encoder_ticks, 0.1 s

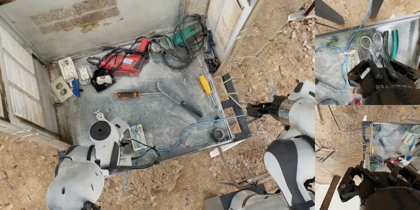R joints -4 -63 -7 -161 -2 126 -12, 345 -358 394, 45 1 -89, -3 100 0, 88. L joints -22 9 3 -153 -2 161 -12, 394 168 46, -1 0 -100, 13 99 0, 28. Camera 178 42 1255, 28 -8 -96, -27 -96 0
1997,1333,1974,212,2026,3477,1915,88,1795,2148,2078,312,2025,3884,1912,28

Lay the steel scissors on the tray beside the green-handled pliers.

1997,1333,1974,212,2026,3477,1915,88,1799,2184,2073,316,2019,3915,1916,0
